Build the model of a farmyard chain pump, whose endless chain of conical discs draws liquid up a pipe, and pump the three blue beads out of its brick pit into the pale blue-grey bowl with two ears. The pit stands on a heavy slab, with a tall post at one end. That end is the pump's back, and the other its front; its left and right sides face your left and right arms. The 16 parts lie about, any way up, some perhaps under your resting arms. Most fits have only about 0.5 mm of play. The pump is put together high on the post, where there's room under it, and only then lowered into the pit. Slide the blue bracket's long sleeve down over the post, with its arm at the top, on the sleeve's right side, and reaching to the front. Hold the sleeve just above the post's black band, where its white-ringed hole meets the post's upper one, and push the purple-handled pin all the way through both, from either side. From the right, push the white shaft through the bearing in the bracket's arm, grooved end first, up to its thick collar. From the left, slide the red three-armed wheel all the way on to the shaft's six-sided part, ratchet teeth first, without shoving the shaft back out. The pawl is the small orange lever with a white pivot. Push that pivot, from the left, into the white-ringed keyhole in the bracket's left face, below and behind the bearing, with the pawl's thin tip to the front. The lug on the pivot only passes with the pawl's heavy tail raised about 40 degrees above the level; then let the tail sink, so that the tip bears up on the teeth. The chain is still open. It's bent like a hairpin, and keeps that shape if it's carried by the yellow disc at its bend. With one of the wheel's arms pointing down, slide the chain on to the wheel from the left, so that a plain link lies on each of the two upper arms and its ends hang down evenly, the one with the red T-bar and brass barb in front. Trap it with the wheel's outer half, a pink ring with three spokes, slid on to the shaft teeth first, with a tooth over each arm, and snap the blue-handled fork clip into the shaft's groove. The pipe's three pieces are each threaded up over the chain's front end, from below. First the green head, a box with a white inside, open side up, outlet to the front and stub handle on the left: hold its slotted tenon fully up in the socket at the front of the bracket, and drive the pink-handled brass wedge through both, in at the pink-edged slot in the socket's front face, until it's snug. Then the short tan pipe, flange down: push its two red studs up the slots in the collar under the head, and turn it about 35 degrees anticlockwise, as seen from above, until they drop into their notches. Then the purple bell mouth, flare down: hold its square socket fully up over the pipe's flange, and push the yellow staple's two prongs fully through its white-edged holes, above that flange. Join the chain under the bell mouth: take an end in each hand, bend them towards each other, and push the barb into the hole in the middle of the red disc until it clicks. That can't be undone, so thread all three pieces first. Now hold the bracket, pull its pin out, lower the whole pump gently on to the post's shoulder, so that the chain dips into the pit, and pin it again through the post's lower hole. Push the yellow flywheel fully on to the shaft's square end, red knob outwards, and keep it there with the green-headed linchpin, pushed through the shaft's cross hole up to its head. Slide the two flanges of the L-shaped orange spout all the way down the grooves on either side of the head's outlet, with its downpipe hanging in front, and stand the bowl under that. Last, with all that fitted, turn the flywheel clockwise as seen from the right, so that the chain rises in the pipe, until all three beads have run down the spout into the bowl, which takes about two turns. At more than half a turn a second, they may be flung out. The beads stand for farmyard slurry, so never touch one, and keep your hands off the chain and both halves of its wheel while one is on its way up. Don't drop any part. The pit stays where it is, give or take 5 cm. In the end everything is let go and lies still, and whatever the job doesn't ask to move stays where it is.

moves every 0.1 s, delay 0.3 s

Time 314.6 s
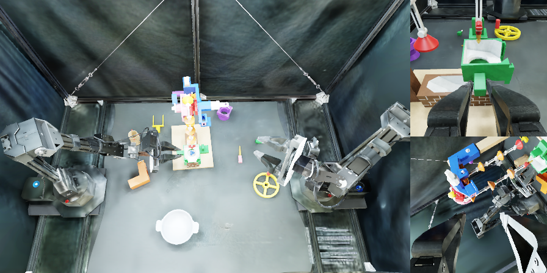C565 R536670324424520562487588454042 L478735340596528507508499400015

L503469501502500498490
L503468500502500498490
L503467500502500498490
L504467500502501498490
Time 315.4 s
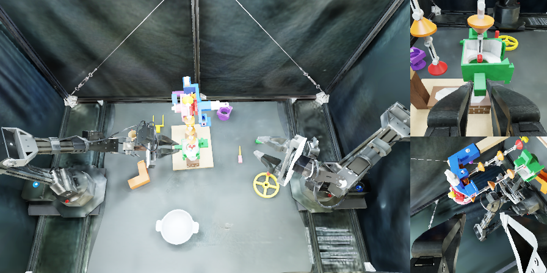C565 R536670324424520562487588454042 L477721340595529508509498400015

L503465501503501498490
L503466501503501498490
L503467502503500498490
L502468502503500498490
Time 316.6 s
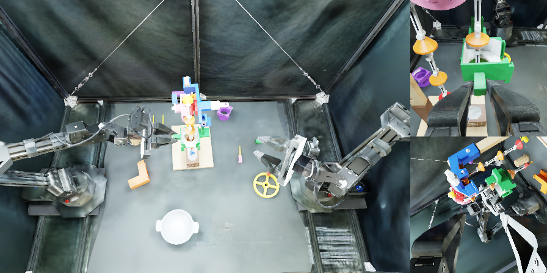C565 R536670324424520562487588454042 L477698339595529506507497400015

L501488503502499497490
L501489503502499498490
L501489503502499498490
L501491502
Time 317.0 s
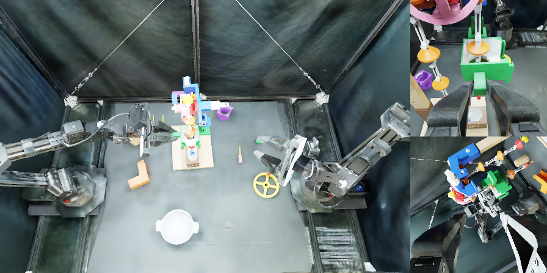C565 R536670324424520562487588454042 L478695340595529507507499400015

L501494501
L500497501
hold
hold
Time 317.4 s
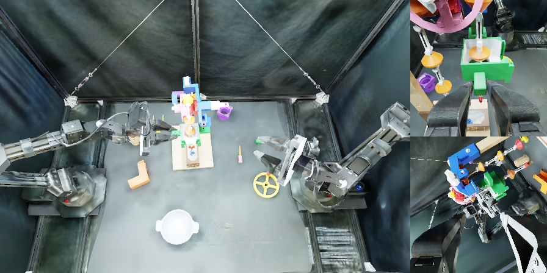C565 R536670324424520562487588454042 L478692340596527508508500400015

hold
L500498500
L500496500
L501496500
hold
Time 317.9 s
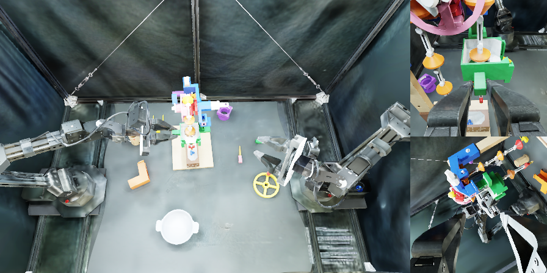C565 R536670324424520562487588454042 L478692340596527508508500400015

hold
hold
hold
L500500500
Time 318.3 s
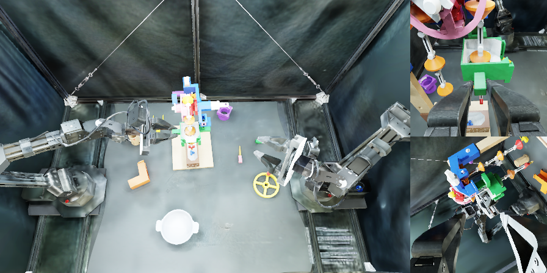C565 R536670324424520562487588454042 L478691341596527508508500400015

L500499500
L500497500
L500496499
L500496500
L500496500
L500495500
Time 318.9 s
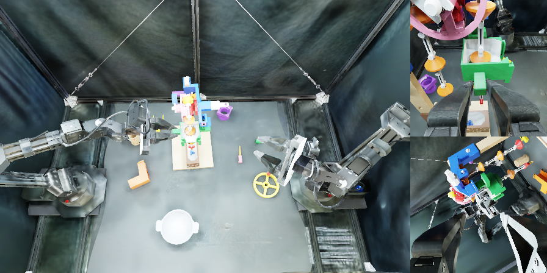C565 R536670324424520562487588454042 L478690341596527508508500400015

L500495500
L499496500
L500496500
L499497500
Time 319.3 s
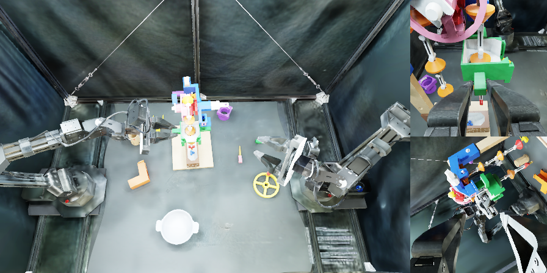C565 R536670324424520562487588454042 L478690341596528508508500400015

L499497500
hold
hold
hold
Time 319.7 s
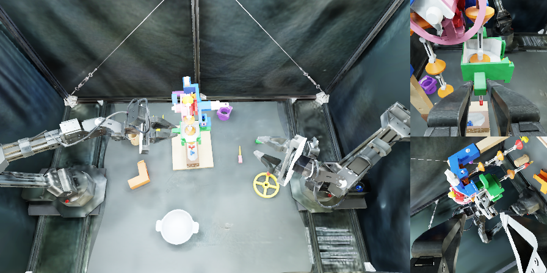C565 R536670324424520562487588454042 L478689340596527508508500400015

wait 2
L500497500
L500494501
L500494501
L500493501
L500491501
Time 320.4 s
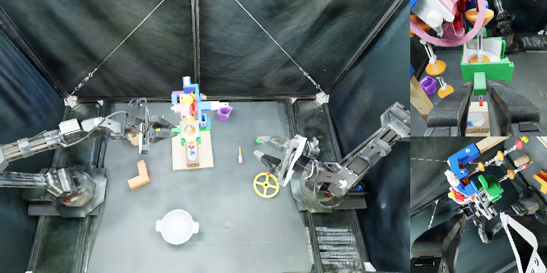C565 R536670324424520562487588454042 L478688340596527508508500400015

L500492501
L500494501
L500495501
L500495501
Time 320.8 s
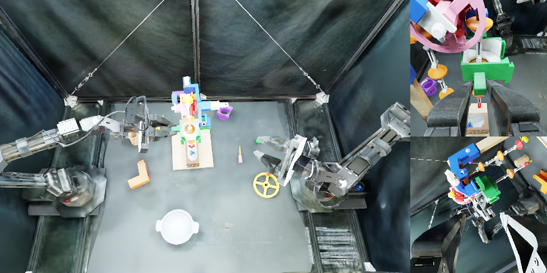C565 R536670324424520562487588454042 L478686340596527508508500400015

L500495501
L500497501
L500498501
L500498501
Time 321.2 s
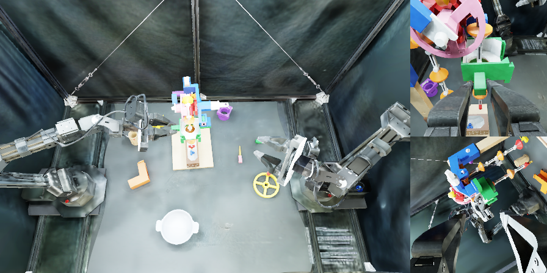C565 R536670324424520562487588454042 L478684340596527508508500400015

L500498501
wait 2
R501510503496506502500
R501521504491512504500
R501529506488516505500
R502532507488517505500
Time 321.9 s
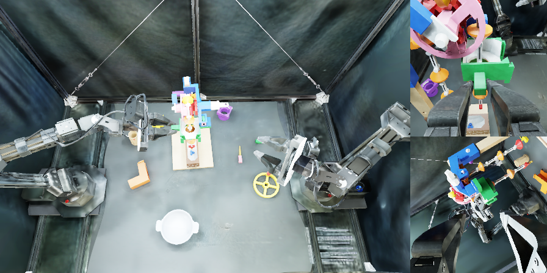C565 R536670324424520562487588454042 L478684341596527508508500400015

R502533507488517504500
R503533507488517504500
R503533507488517504500
R503532507488517504500
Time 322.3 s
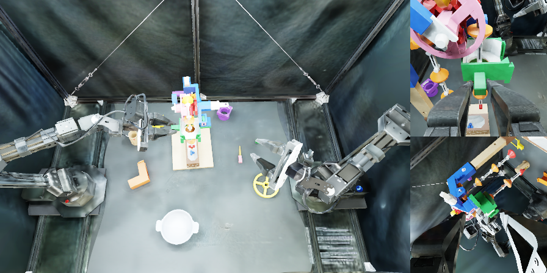C565 R536678326435526571470578445042 L478684341596527508508500400015

R503532508488517504500
R503532508487518504500
R503531507487518505500
R503530506486518506500
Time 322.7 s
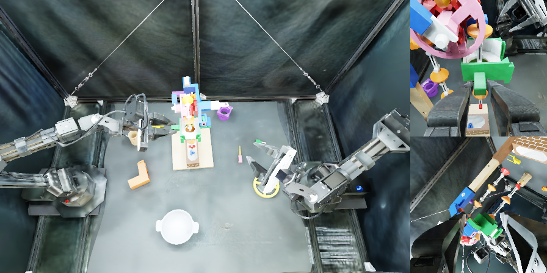C565 R536689328449534579454566441042 L478684341596527508508500400015

R502529505486517506496
R502528505486517506500
R501528504486517506500
R501528504486518506500
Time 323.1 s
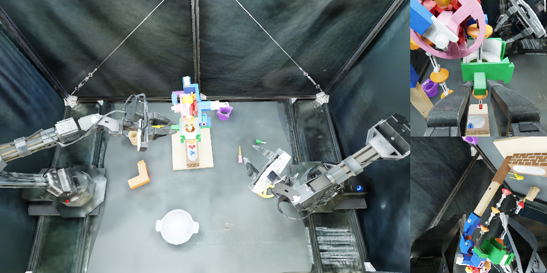C565 R537700331464544582438554444042 L478684341596527508508500400015

R501528504486518507500
R501528504486518507500
R501528504486517507500
R501528504486517507500
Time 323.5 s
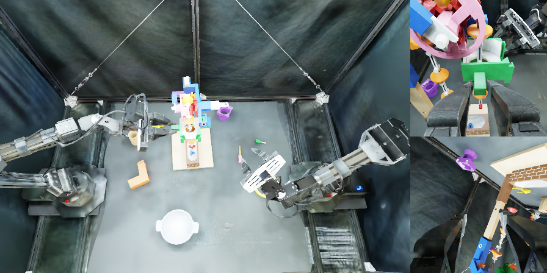C565 R538711334478556580423541451039 L478683341596527508508500400015

R500528503485518508495
R501528503485518507495
R501528503485518507500
R500527503486518507500
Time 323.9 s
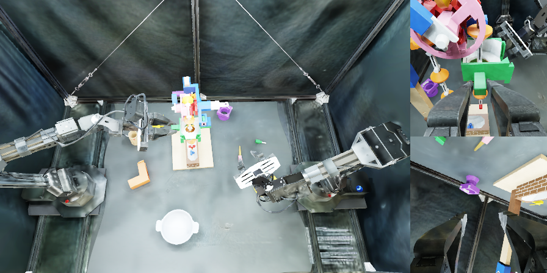C565 R539722336490567574412528463038 L478683341596527508508500400015

R500527503486518508500
R500528502485519508500
R500528502485518508500
R501526502486517507500
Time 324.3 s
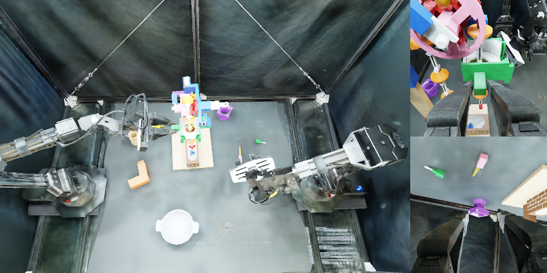C565 R540732338500578563404517479035 L478683341596527508508500400015

R501518500490512505500
R502515501494508503500
R503514502497505502500
R503514502497504501500
